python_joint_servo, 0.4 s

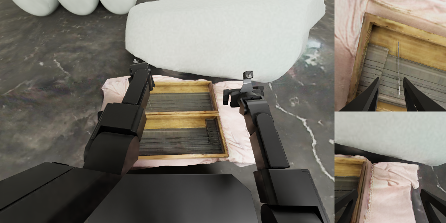R joints -7 10 0 -86 0 0 34, 614 -281 137, 85 -10 -52, -1 -98 17, 99. L joints 34 8 -6 51 -2 27 -70, 662 137 75, 24 9 -97, 30 -95 -1, 36. Torso joints 260. Base. Camera 217 26 639, 51 -1 -86, 0 -100 1
right.servo_j([-0.115, 0.168, 0.000, -1.502, 0.007, 0.008, 0.601])
right.gripper.move(0.099)
left.servo_j([0.590, 0.139, -0.107, 0.884, -0.029, 0.471, -1.230])
left.gripper.move(0.036)
torso.move(0.260)
base.move(0.000, 0.000, 0.000)

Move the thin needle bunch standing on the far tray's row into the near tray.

left.servo_j([0.625, 0.149, -0.147, 0.778, 0.061, 0.519, -1.188])
